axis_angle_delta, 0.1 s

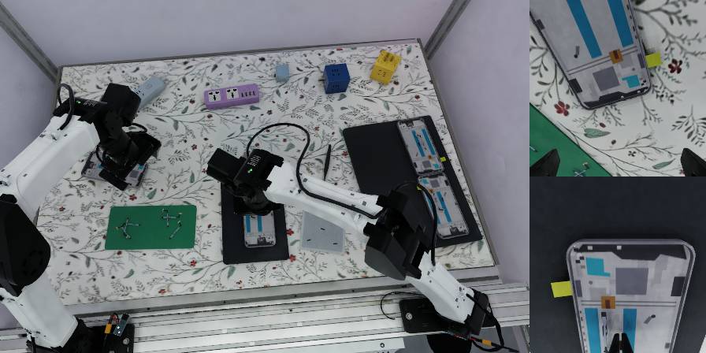R 275 9 30, 3 4 -100, 2 -100 -4, 2. L 382 285 64, -1 0 -100, 80 -60 -1, 92. Camera 62 1 790, 36 -2 -93, -8 -100 0

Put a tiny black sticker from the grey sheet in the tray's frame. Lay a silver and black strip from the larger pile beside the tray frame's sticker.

right position: -0.4 -0.3 -0.1; rotation: -0.56 0.58 -0.59 2.7; gripper: 0.2
left position: 2.4 7.3 -0.5; rotation: 0.03 0.03 1.00 15.8; gripper: 9.4
